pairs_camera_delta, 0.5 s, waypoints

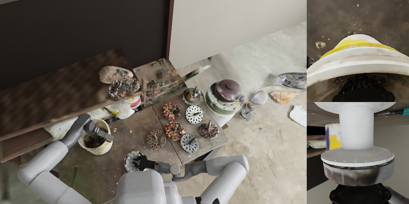R -114 356 1107, -94 -9 34, -26 84 -48, 15. L -363 244 1216, 1 50 86, -31 82 -48, 7. Camera 1276, -1 -50 -87

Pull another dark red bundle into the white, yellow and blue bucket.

R: position x=+5 y=+0 z=-1 rotation rx=+0.1 ry=+0.0 rz=+0.2 grip=+17 | L: position x=+10 y=-27 z=-54 rotation rx=+0.0 ry=+1.4 rz=+2.2 grip=+14
